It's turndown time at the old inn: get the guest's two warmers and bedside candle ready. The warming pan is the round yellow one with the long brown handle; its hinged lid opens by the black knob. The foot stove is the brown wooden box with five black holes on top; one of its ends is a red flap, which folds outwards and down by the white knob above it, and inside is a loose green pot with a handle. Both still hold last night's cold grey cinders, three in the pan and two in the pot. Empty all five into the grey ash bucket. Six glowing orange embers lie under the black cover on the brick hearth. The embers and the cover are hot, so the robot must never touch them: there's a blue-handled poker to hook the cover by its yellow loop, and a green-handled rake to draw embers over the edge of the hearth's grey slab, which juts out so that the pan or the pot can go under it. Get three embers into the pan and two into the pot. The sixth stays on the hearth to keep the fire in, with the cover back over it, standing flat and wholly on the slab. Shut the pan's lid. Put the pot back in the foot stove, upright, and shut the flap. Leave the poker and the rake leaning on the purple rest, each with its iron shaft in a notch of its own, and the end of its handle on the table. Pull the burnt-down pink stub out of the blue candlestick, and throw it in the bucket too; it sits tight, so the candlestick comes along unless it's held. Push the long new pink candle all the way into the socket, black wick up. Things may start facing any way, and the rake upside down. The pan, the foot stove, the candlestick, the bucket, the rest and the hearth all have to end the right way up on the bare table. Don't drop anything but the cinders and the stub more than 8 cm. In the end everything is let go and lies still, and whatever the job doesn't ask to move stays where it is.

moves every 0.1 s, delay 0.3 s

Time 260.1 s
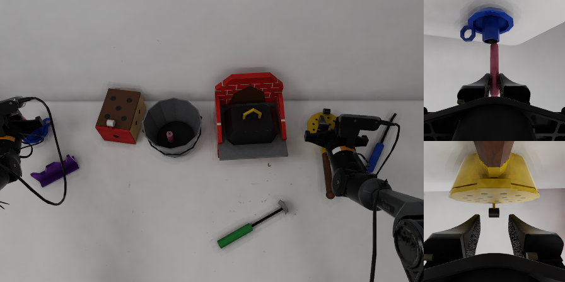C563 R575675355508544589400499510035 L374667354466543583407498463014

L507529492492500497490
L507529492492500497490
L507527492492501497490
L507527492492501497490
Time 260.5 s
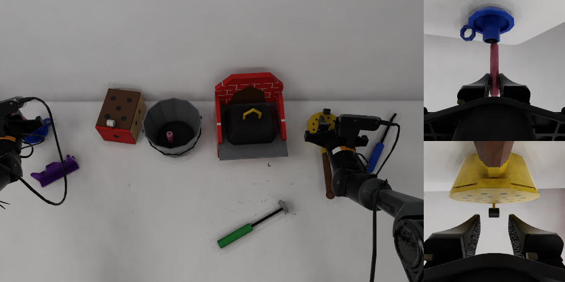C563 R575675355508544589400499510035 L374667354466543584407498463014

L507527492492501497490
L507527492492500497490
L507527492492500497490
L507525492492501497490
L507523492492501497490
L507515491492501497490
